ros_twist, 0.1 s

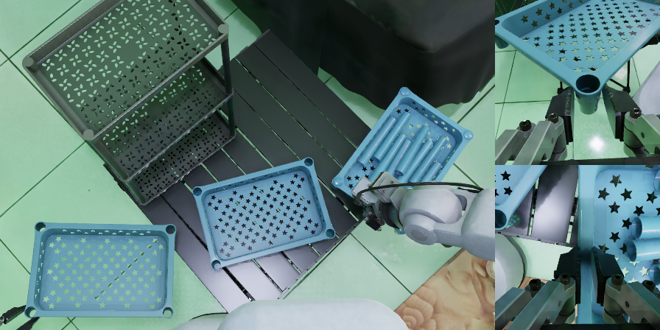R 309 -210 114, 20 10 -97, 79 -61 10, 12. L 94 458 191, 53 -55 -64, -71 -70 1, 24. Camera 103 47 1340, 24 0 -97, -1 -100 0

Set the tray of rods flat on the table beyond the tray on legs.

right_twist: {linear: {x: 0.002, y: -0.004, z: -0.004}, angular: {x: 0.00, y: 0.00, z: 0.00}}
right_gripper: {position: 0.000}
left_twist: {linear: {x: 0.000, y: 0.000, z: 0.000}, angular: {x: 0.00, y: 0.00, z: 0.00}}
left_gripper: {position: 0.000}
